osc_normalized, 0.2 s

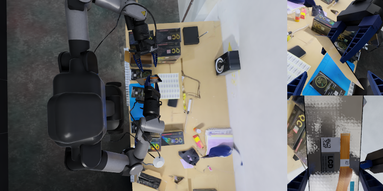R 346 139 321, 12 87 -48, -54 46 70, 70. L 323 211 350, 15 -90 -41, -86 -32 39, 88. Camera 280 -13 1174, 0 7 -100, 100 -8 0

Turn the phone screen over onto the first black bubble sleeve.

[-0.003, -0.061, -0.239, -0.174, 0.201, -0.168, -0.18, 0.011, 0.017, -0.119, 0.238, 0.049, 0.083, -0.72]
